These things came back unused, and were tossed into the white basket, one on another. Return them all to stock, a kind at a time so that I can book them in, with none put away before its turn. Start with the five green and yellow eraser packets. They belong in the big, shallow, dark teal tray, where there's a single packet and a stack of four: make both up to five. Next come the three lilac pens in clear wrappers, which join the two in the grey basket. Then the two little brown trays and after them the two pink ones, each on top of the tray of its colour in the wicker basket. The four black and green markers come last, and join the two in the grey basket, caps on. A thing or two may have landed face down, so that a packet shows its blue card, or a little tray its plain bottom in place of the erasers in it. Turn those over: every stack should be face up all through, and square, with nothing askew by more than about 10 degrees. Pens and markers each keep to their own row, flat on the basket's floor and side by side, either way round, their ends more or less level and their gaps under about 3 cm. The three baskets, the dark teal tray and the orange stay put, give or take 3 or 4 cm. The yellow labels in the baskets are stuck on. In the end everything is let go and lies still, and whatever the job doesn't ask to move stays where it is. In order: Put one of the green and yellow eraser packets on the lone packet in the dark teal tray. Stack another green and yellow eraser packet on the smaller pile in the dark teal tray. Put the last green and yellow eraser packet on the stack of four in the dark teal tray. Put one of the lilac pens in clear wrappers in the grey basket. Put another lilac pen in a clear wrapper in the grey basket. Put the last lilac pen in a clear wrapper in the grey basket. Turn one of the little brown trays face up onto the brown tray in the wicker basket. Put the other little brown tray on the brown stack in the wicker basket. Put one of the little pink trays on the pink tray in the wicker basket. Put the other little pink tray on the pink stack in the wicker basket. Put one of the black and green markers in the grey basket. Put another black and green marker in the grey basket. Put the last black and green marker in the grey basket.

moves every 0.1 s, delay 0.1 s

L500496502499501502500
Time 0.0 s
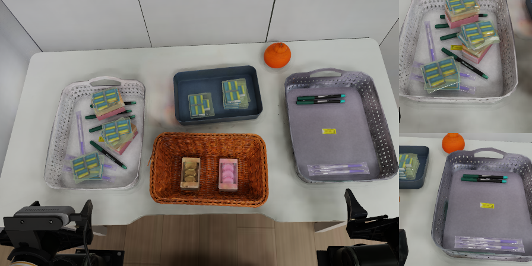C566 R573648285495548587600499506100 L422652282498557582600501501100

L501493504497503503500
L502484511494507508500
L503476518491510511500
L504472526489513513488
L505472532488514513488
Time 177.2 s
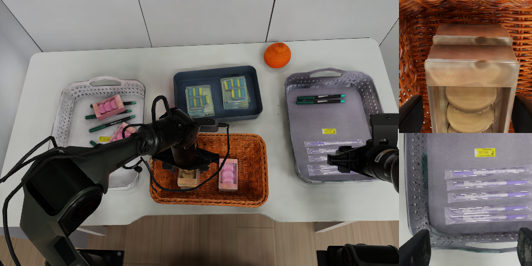C566 R576669310500589546600502496064 L481698312498600492600502494064

L490461508506505493500
L478460515509509491511
L467463519512511489511
L461473520512511492505
L462482522511510494500
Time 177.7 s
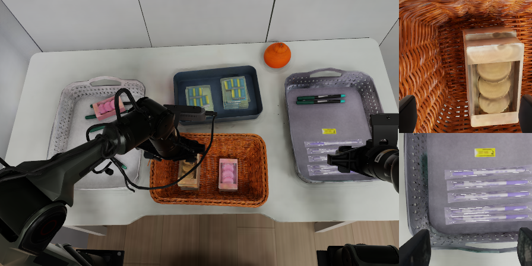C566 R576669310500589546600502496064 L472685317507600501599493486075

L464487522511508495500
L465491522510507496500
L464493522510506497500
L464494523510506499500
L475494516508505499500
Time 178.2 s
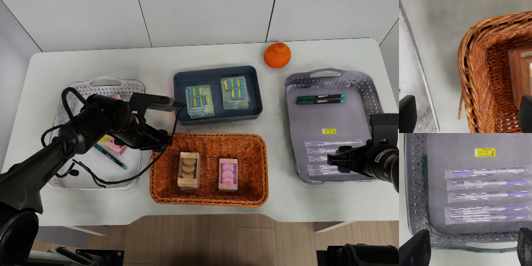C566 R576669310500589546600502496064 L456682325513598511597490476075

L475495517508505500500
L471497518508505501500
L465498522509506502500
L475497516507505501500
L477505515506507502500
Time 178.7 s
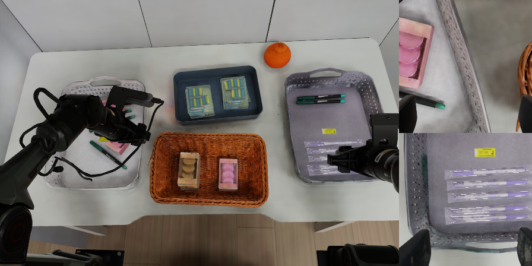C566 R576669310500589546600502496064 L445682331513597518595493470075

L476513516504510503500
L474519517503511504500
L477523515501511504500
L483522512501511503500
L488520510500510502500
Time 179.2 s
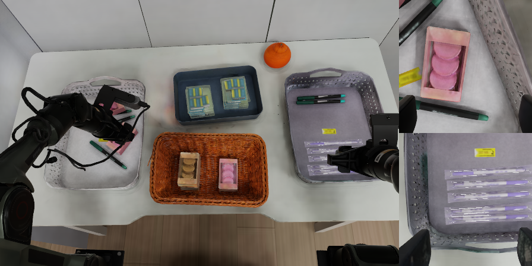C566 R576669310500589546600502496064 L433689337511597520591498458075

L491516509500508501500
L493513508500506501500
L495508508501505501500
L496506508502504501500
L496505508502503501500
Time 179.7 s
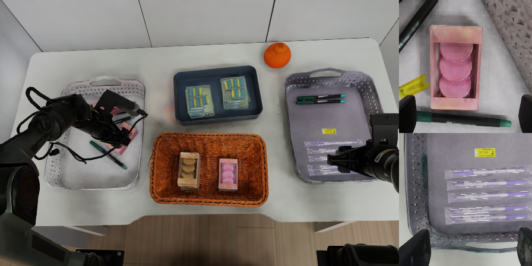C566 R576669310500589546600502496064 L430697338511598517586499449075

L497505508501503500500
L497505507501503500500
L497505507501503500500
L498502506
L499500506
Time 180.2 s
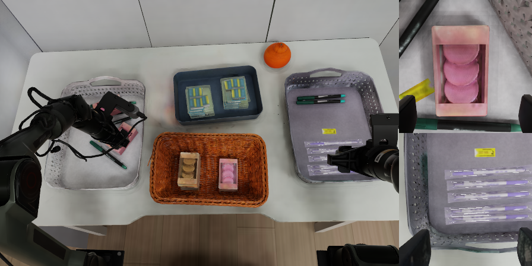C566 R576669310500589546600502496064 L429700339512598515584499445075

L499498506
L500497505
L500497505
L500497505
L500497505
L500498503
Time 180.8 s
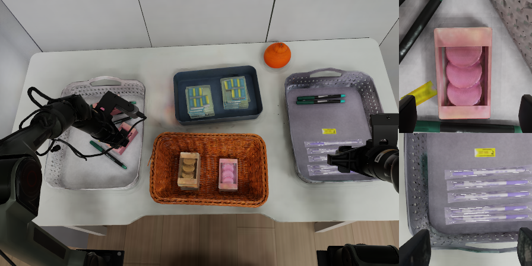C566 R576669310500589546600502496064 L428700339512598516583499445075

hold
hold
hold
L500503501500500501494
L501506501500500501494
L501514503499499501500
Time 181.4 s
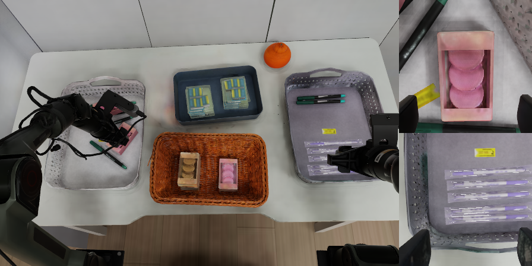C566 R576669310500589546600502496064 L428700340512598517583500445073

L501520504
L502524504498499502500
L503525504
L503522503
L502519502500500502500
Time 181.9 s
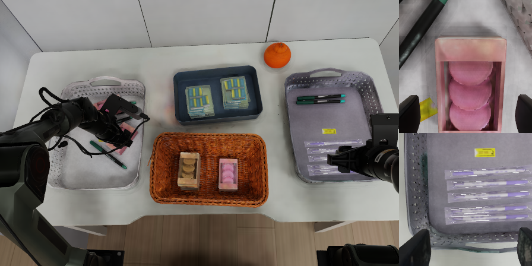C566 R576669310500589546600502496064 L428707341510598515584499446070

L502514501
L502510499
L502506497
L502504497
L502503496
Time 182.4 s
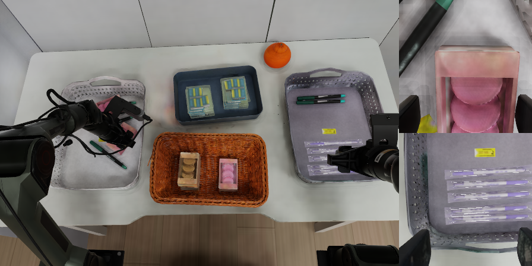C566 R576669310500589546600502496064 L428712343509598516585501447070

L502503495
L501502496
L501502495
L501502496
L501501497
L501501499500500500474
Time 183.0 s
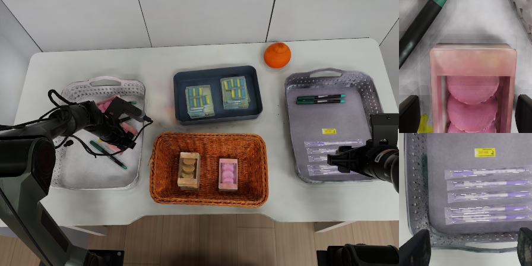C566 R576669310500589546600502496064 L429713342509598516584501446070

L500500499500500500474
L500500499500500500487
L500500500500500500493
L500500500500500500493
L500500500500500500493
L500496500
L500492500
L500483500
L500474500
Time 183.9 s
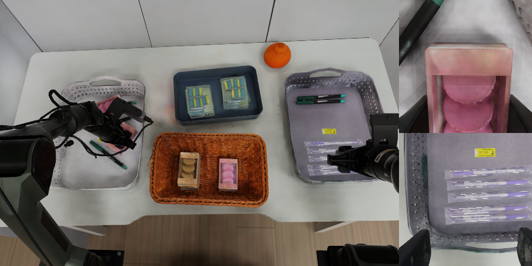C566 R576669310500589546600502496064 L429713342509598516584501446051

L500473501
L500475503
L500483504
L501488505
L501491505
